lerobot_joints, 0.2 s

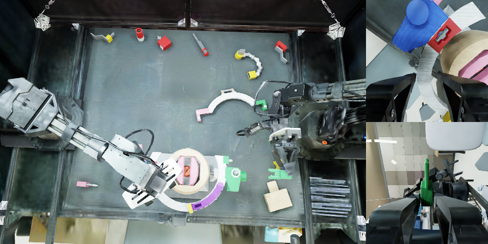R joints -17 -11 63 79 99 -53, -169 -290 227, -100 2 0, 0 -1 -100, 15. L joints -27 19 -22 -2 90 -157, -229 60 212, -5 -2 -100, 63 -77 -2, 32. Camera -254 -10 1008, 27 1 -96, 4 -100 0
{"right_j1.pos": -17.1, "right_j2.pos": -10.7, "right_j3.pos": 62.9, "right_j4.pos": 78.5, "right_j5.pos": 99.3, "right_j6.pos": -53.4, "right_grip.pos": 26, "left_j1.pos": -27.4, "left_j2.pos": 19.2, "left_j3.pos": -21.6, "left_j4.pos": -2.2, "left_j5.pos": 89.8, "left_j6.pos": -157.4, "left_grip.pos": 54}

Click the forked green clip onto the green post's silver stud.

{"right_j1.pos": -17.1, "right_j2.pos": -10.7, "right_j3.pos": 62.9, "right_j4.pos": 78.5, "right_j5.pos": 99.3, "right_j6.pos": -53.4, "right_grip.pos": 0, "left_j1.pos": -27.8, "left_j2.pos": 19.0, "left_j3.pos": -21.7, "left_j4.pos": -2.2, "left_j5.pos": 90.2, "left_j6.pos": -157.3, "left_grip.pos": 55}
